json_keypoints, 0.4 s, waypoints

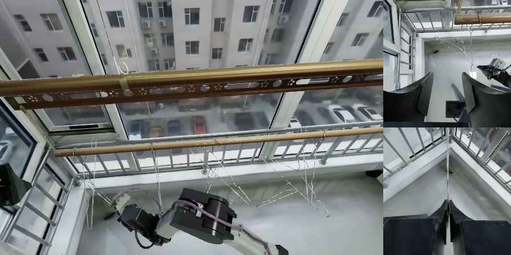R 226 212 -30, 55 72 -42, 80 -60 1, 2. L 176 409 320, 84 -1 -54, 0 -100 1, 53. Camera -112 -49 810, 70 -3 -71, -4 -100 -1
{"right": {"points": [159.7, 126.1, 20.1, 217.0, 219.2, -30.6, 234.8, 205.7, -30.3]}, "left": {"points": [75.0, 409.3, 384.4, 176.1, 372.1, 320.1, 176.1, 445.3, 319.4]}}

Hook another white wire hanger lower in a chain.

{"right": {"points": [167.7, 103.9, 1.5, 226.3, 198.3, -45.0, 242.2, 186.2, -45.2]}, "left": {"points": [75.9, 411.5, 383.6, 176.8, 373.4, 319.1, 176.7, 447.6, 317.9]}}
